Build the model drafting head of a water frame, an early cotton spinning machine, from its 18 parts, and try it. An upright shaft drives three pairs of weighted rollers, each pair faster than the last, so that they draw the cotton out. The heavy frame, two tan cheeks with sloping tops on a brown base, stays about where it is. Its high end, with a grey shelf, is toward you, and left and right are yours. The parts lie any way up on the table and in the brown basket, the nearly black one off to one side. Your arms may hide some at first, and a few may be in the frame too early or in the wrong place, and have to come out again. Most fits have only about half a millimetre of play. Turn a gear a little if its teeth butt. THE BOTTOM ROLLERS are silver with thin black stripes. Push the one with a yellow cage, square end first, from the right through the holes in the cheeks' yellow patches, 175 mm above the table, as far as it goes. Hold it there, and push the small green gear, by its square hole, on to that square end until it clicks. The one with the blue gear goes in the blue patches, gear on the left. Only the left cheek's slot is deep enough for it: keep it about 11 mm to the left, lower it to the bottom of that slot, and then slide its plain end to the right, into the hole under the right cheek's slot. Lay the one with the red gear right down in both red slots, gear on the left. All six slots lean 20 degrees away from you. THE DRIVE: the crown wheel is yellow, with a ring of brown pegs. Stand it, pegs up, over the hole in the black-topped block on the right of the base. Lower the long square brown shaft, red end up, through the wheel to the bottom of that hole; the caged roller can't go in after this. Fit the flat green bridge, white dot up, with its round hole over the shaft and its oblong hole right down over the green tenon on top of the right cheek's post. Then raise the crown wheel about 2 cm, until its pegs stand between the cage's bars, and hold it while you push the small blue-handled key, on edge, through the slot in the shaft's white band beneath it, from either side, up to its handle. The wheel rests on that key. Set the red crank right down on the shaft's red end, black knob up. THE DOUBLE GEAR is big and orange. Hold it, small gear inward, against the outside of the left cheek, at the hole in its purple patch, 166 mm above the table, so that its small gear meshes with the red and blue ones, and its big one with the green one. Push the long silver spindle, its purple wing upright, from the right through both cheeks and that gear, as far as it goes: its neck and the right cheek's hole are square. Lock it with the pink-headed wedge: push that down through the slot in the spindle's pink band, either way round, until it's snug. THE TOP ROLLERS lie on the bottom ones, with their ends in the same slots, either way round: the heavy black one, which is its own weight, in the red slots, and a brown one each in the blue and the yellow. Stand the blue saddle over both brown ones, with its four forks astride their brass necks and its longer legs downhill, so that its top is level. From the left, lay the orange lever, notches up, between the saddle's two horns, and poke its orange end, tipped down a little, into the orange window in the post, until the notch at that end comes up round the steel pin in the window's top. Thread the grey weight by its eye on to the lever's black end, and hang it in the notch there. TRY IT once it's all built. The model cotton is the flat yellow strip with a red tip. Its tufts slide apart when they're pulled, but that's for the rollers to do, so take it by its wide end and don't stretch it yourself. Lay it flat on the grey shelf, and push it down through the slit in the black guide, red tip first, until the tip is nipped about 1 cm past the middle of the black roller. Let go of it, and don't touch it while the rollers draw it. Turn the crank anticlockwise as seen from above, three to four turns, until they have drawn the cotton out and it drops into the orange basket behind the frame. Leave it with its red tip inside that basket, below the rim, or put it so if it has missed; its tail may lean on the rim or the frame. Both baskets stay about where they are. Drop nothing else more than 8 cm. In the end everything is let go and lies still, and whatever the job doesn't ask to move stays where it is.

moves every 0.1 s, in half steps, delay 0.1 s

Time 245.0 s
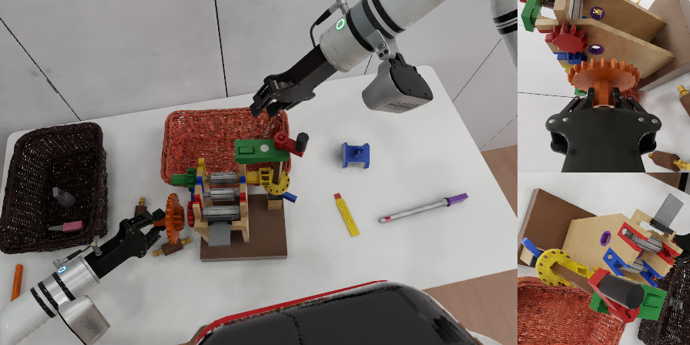C563 R502612334440580498426443464028e580573300 L454658307569522569502595468025e404593225

R548530513493520492500
R555532512493526492500
R553532512493522492500
R553532510493520492500
